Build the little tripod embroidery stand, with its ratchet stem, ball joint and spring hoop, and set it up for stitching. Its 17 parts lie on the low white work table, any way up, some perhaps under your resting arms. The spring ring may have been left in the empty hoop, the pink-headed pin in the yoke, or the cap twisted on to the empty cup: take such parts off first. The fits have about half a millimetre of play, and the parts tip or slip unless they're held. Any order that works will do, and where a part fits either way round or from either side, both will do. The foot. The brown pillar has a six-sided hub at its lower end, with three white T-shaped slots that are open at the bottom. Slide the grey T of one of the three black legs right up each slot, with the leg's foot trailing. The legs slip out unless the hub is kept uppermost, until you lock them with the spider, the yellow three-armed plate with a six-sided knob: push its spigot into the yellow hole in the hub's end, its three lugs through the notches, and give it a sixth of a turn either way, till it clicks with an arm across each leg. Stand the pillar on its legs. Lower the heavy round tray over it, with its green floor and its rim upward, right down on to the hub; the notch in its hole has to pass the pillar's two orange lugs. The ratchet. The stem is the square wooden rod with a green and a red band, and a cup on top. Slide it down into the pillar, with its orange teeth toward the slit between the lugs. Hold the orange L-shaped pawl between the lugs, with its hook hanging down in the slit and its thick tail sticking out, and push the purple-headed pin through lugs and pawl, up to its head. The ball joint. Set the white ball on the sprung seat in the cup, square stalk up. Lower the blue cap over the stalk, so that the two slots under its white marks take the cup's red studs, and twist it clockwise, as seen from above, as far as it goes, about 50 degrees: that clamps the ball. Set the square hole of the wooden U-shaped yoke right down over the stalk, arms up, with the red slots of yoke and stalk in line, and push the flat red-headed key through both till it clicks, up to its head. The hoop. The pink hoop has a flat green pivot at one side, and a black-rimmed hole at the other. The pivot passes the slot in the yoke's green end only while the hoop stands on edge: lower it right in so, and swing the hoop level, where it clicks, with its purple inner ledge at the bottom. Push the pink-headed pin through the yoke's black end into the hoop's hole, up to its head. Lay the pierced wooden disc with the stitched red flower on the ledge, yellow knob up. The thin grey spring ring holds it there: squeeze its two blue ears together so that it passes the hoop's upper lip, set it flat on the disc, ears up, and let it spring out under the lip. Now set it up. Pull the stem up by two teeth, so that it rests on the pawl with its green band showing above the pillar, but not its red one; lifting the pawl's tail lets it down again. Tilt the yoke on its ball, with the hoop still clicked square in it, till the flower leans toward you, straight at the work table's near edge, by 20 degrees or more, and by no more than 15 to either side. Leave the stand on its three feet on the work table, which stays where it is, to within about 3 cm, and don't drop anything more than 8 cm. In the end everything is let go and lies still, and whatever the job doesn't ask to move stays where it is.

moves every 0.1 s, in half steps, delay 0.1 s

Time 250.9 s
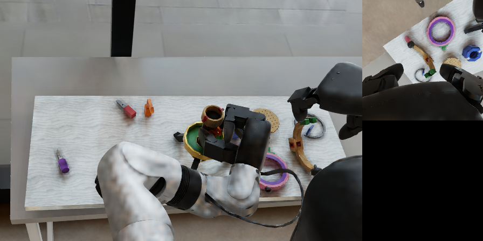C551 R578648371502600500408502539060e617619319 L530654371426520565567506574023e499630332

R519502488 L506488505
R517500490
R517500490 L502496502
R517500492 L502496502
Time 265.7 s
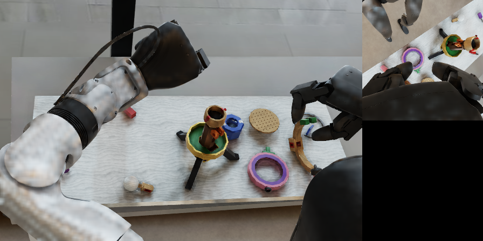C551 R566641365449584482420461545031e618623317 L513630381515566574590460518005e471609313

R465482493480504542500 L533466465508506457499
R468482493480504542500 L531474465510506457499
R470484495478504542500 L531478465510506457499
R474484496478504540500 L529484467510504459499
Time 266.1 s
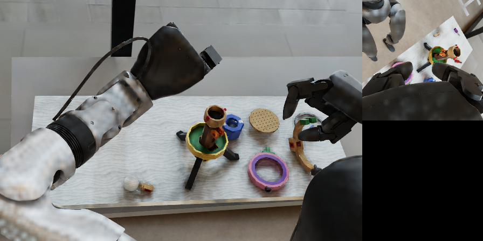C551 R561640364430567475433449553031e618627317 L519625375533556576577438512005e469611311

R476484496476504540500 L529488467510504459499
R480486496476506538500 L529492465510504459499
R480488496474506538500 L529496465510506457499
R482488498474504538500 L531502465510506457499
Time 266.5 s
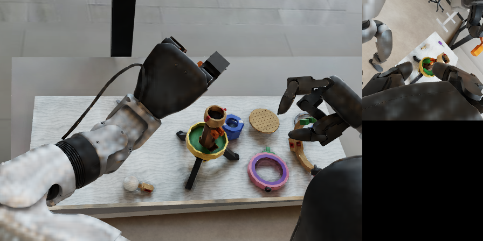C551 R558638364416545470447444564031e617631317 L523623370547542578559420507005e469615310

R484488499472504538500 L529508465510506459499
R488490499473504536500 L529512465510506459499
R490494499471506535500 L529516465510506459499
R488494497471504535500 L530522463510504459499
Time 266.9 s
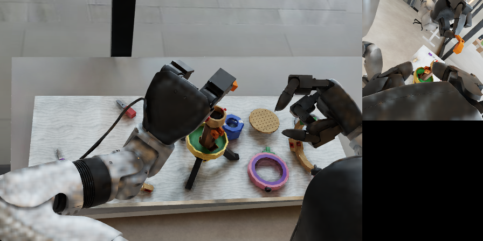C551 R556638364408520468462446575031e616635317 L529626364558524578537407501005e471623313

R490496499471504535500 L528526462512504459499
R492496499471502533500 L526530462512504461499
R492498497471502533500 L525532464513504463499e529590491
R492496497482500522500 L516522475510504477499e520570482
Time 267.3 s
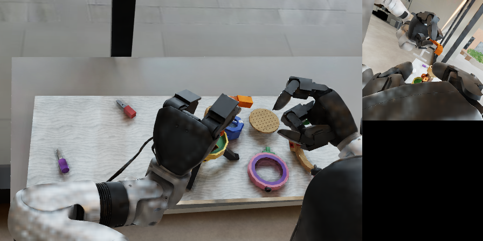C551 R555638365405495470475455586031e614639316 L534632359563506577512401498005e474634315

R492498497480500522500 L505504484509502489499
R492500497476500526500 L503490490508504499499
R490502495469502531500 L505498488
R488500495469500533500 L505502488e502524482
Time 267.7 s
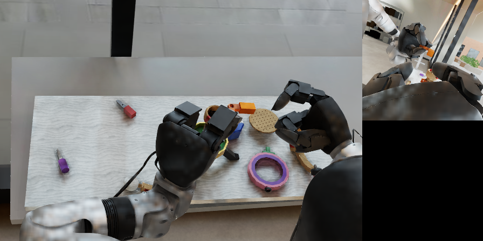C551 R554639365406477474483465592031e613642315 L534632358563500578508400494005e476641313

R489500493469500531500 L505502490e502528478
R487500493469498531500 L505496492
R481498492467498531500 L504494496
R475496490467496533500
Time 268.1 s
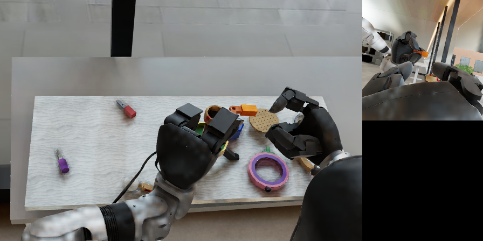C551 R553640365412456483490482598031e612645314 L534632357564499577507401493005e477644310

R475492490478496522500 L500504496e504524482
R477488490489496513500 Le506526478
R477488490495496506500
R475486488498496504500 L500496502
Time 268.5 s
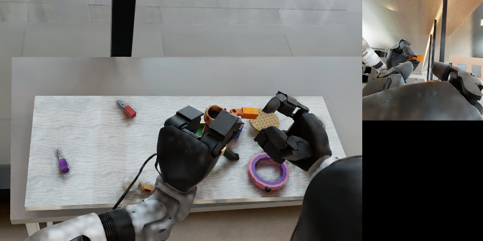C551 R550639365417446488492491599031e610648314 L534632357564499577507400493005e477646309

R475486488
R475488488500494504500
R479490488500494504500 Le505518484
R485494489 Le505518486
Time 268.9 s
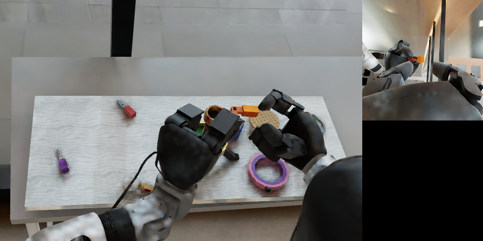C551 R548637365418444489492492599031e609648315 L535632357564500577507400494005e477647308

R489494489
R491494489
R491496489
R491496491
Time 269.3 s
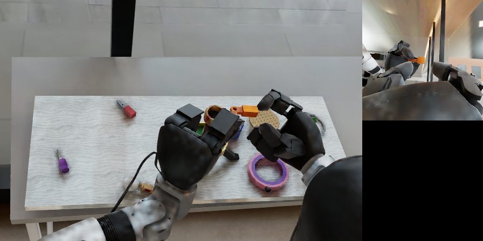C551 R547637364418444489492492599031e609648315 L534632357564499577507400493005e478648307

R493498493
R494498495
R496498496
hold
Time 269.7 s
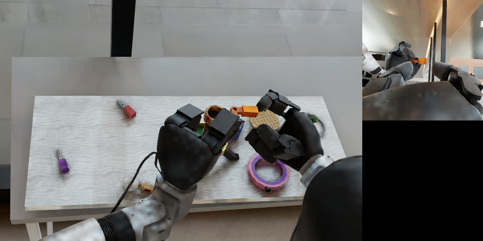C551 R547637363418444488490492599031e609648315 L534632357564500577507400493004e478648307

hold
hold
hold
R490494499494500499500
R480486498490500499500
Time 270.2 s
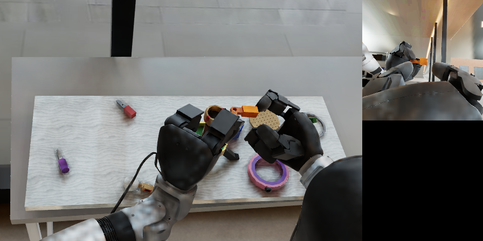C551 R546636363418444488490493599031e608648315 L534632357564500577507400494004e478648307

R476484498488498501500
R478488498488500501500
R484494499490500499500
R488496499494500499500
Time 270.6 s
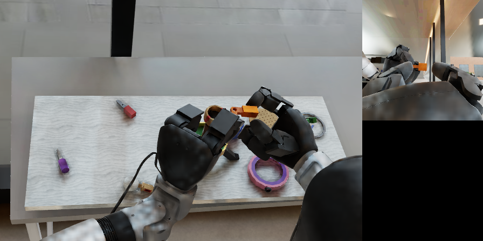C551 R542633363418443491490498599031e607647317 L534632357564500577507400494004e478648307

R492498499
R494498499496500500500
hold
hold
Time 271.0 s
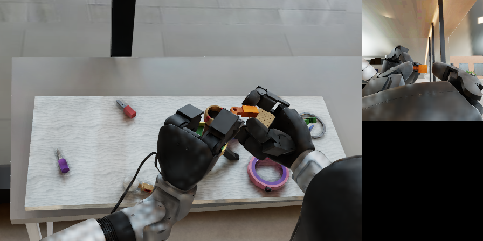C551 R541633363418443491489500599031e607647318 L534632357564500577507400494004e478648307

R502500500500500500471
R502500500500500500471
R502500500500500500482
R502500502500502500492
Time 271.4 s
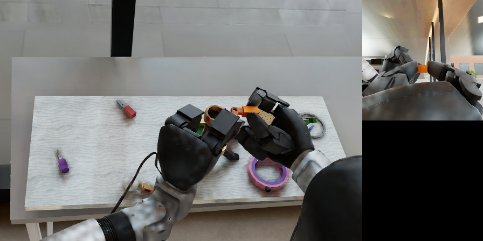C551 R541633363418443491489501599012e607647318 L535632357564500576507400493004e478648307

R500500502500502500492
R500500500500500500492
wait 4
L500500500500500500520
L500500500500500500520
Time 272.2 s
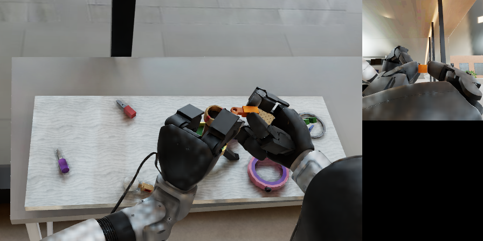C551 R541633363418443492489501599012e607647318 L535632357564500577507400494005e477648307

L493500491500500500514
L488500483500500500511
L490498483500500500508
L489494485502502500506e494506477
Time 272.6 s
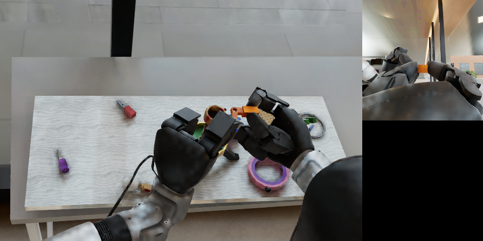C551 R541633363418443491489501599012e607647318 L533633355564501577507400495014e476648305

L489496485502502500505e494508477
L490496483502502500505
L492494483504502500505
L491496485502502500505
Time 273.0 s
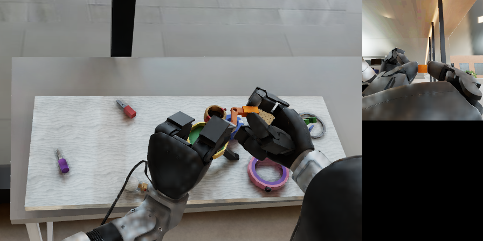C551 R541633363418443491489501599012e607647318 L531633353564500577507400494015e475649301

L491498485502502500505
L493498485500502500505
L497498490500502500505
L501498494e501506490
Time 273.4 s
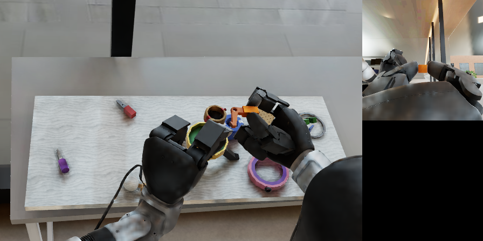C551 R541633363418443491489501599012e607647318 L529633351564500577507400494015e474648299

Le503508492
hold
hold
hold
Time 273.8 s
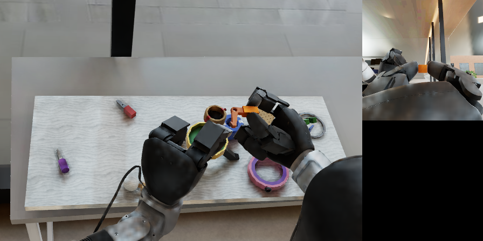C551 R541633363418443491489501599012e607647318 L529632351564500577507400494016e474649298

hold
L483506490495500506513
L465510483493498511513
L448516481486500521511
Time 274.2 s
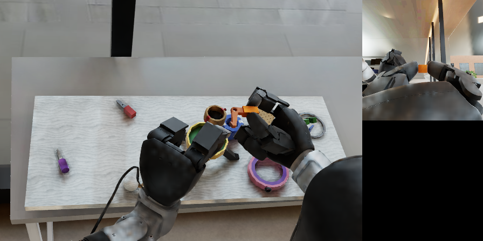C551 R541633363418443491489501599012e607647318 L527634349563505577513401496020e471645296

L441516487482500526508
L440520493477500530507
L444520495477500530506
L446522501477500530505
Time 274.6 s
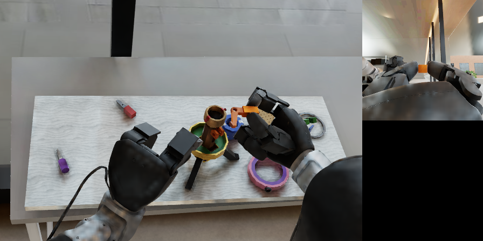C551 R541633363418443491489501599012e607647318 L516638347560526575533406507023e465633290

L443524505477498532505
L443526507475498532505
L443526509475496534505
L443526511477496534505
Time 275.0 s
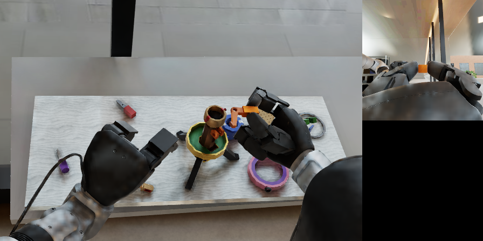C551 R541633363418443491489501599012e607647318 L507642347552549570553417519024e463621287

L443526513477496534505
L442526515477496534505
L442528515477496534505
L442528515479496536500
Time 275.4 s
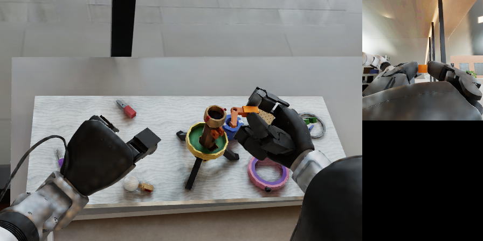C551 R541633363418443491489501599012e607647318 L498647349540568561568433529024e463615287

L440530515478496538500
L438530516478494540500
L438530516478494540500
L440532519478496538500
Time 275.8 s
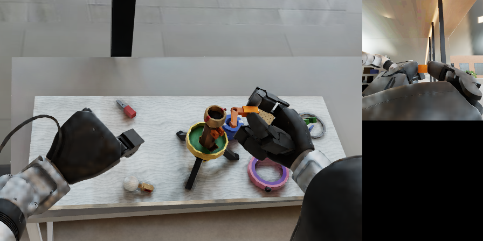C551 R541633363418443491489501599012e607647318 L490653351522583551582456537024e463615288

L440534519478496538500
L438538520478494538500
L436540518478494538500
L440542517481494532500
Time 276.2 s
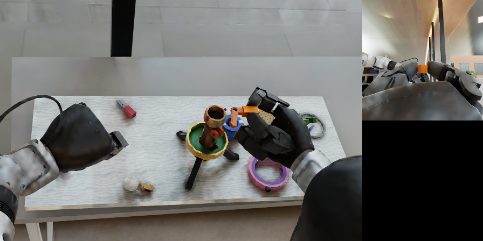C551 R541633363418443491489501599012e607647318 L482660354502592540590481540024e463618292

L447538513484494527500
L455534512486494523500
L463524511490494517500
L473520510495494510500
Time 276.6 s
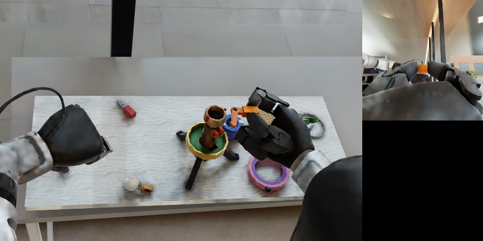C551 R541633363418443491489501599012e607647318 L475667356488594531591498541024e463622297

L479516508497494506500
L485512509
L487508511
L489508511
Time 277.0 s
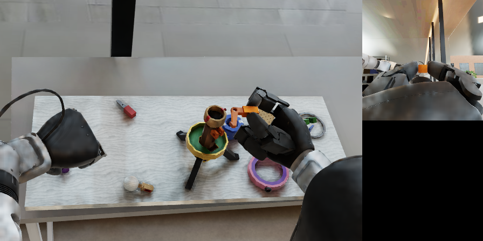C551 R541633363418443491489501599012e607647318 L473671357484594529591502542024e464624299

L489508511502498500500
L489506509
L491500507
L491496505
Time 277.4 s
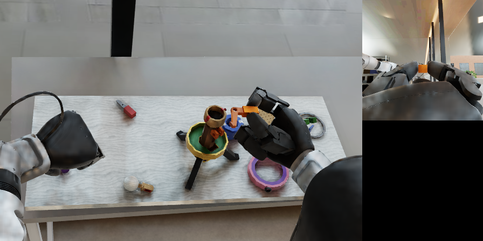C551 R541633363418443491489501599012e607647318 L472673358484594529591503541024e465625300

L495494506
L495492506
L497492506
L497492506
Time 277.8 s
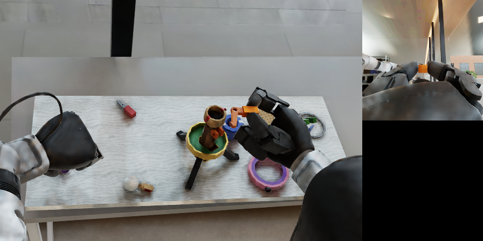C551 R541633363418443491489501599012e607647318 L472673358484594529591503541024e465625300

L498492504
L500494504
L500494504
L498496504
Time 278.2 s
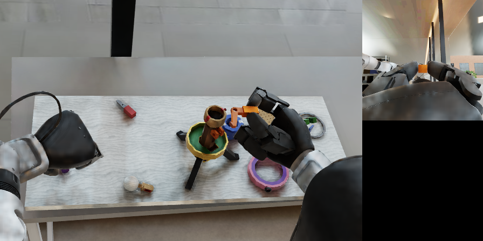C551 R541633363418443491489501599012e607647318 L472673358484594529591502542024e465625300

L498496502
hold
hold
hold
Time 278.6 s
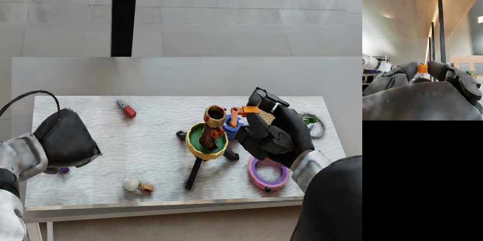C551 R541633363418443491489501599012e607647318 L472672358484594530590502543024e465625301

hold
L498512504500502500500
L495524508500504500500
L493530507498506504500
L492532501496506504500
L494526499496506504500
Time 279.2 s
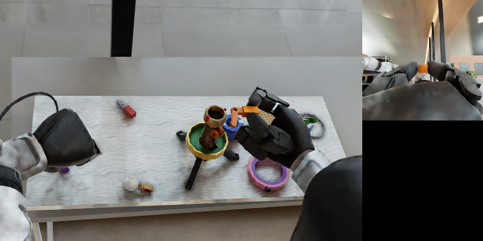C551 R541633363418443491489501599012e607647318 L471675361486594531591500541024e466627303

L494522497496504504500
L498516496496504504500
L500514496
L502512496
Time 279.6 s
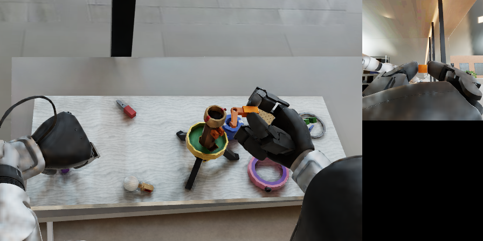C551 R541633363418443491489501599012e607647318 L470677361485594531592501540024e467628305

L502510496
L502508496496504500474
L502508496496504500474
L502508496496502502484
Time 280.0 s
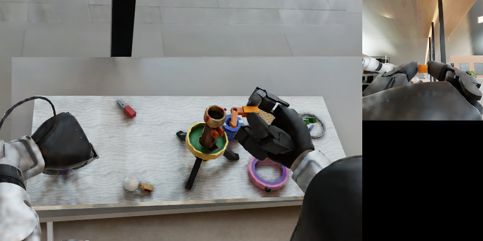C551 R541633363418443491489501599012e607647318 L470677361486594531592501539011e467628305

L502506496498502502493
L502506496498502502493
L500506496498500502493
L500496496
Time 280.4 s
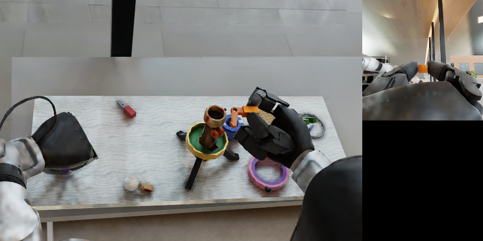C551 R541633363418443491489501599012e607647318 L470677361485594531592501539011e467628305

L500486496
L500466496
L502446500
L503452506505500494493
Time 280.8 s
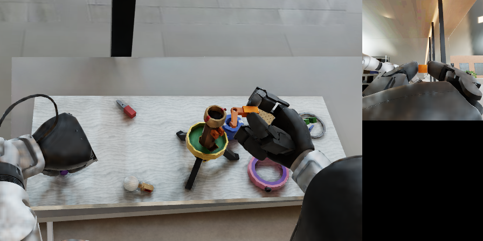C551 R541633363418443491489501599012e607647318 L470674359483595528592505539011e466627304

L505470509505500494493
L503484506504500496493
L503484508506500497493
L501486508506498497493
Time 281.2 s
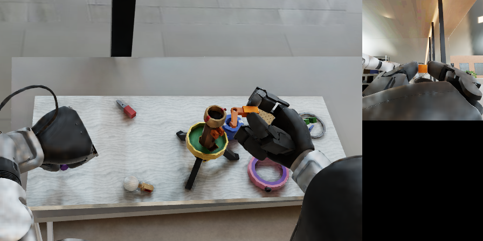C551 R541633363418443491489501599012e607647318 L470672359484595527592505538011e466625304

L499486508506498497493
L499488508
L500492504
L500494504
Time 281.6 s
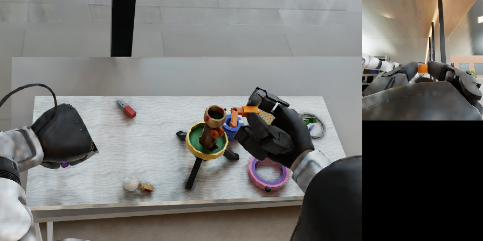C551 R541633363418443491489501599012e607647318 L470671360485594530592502538011e466625304

hold
hold
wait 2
R502492498509504495492
R502484496519508490492
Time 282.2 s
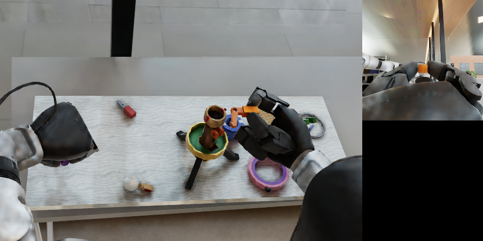C551 R541633363418443492490501599012e607647318 L471670360485594530592502539011e466625304

R503486492530514485492
R503490490538516481492
R505500488540516480492
R505508488538516477492
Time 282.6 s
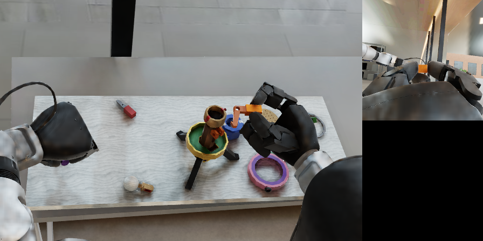C551 R542631362412453490497483599012e608647317 L470670360485594530592502539011e466625304

R505512488538518479492
R503516488538518479492
R503518488538518479492
R503518488540518478492
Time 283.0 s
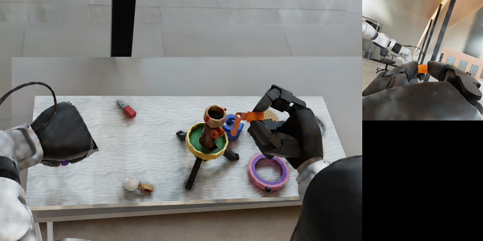C551 R543634360406467491505462593012e608648316 L471670360485594530592502539011e466625304

R503520488540518478492
R503520488538516477492
R501522488538516479492
R501522488538516479492
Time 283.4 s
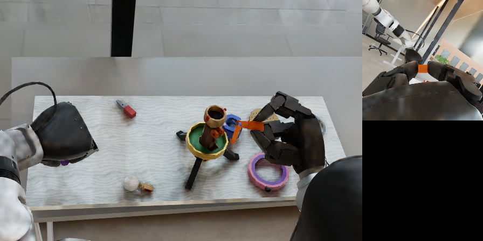C551 R544637358402481495508442581012e608650314 L471670360485594530592502539011e466625304

R501524490538516477492
R501526490538516477492
R501526490538516477492
R501528488538516479492
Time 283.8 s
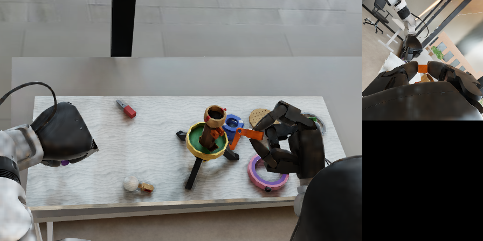C551 R545641357400493503507425565012e607651313 L471670360485594530592502539011e466625304

R501528490538516479492
R499528490536516477492
R497530492536516477492
R497530494536516477492
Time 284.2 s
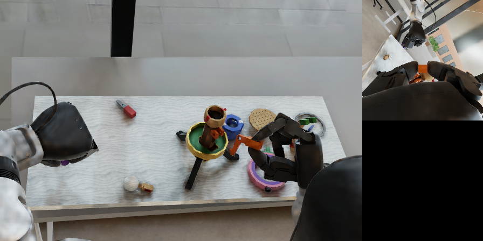C551 R545645356401504513503412547012e606653312 L471670360485594530592502539011e466625304

R496532496536516477492
R496532498536516477492
R492532501536518477492
R490532503536516477492
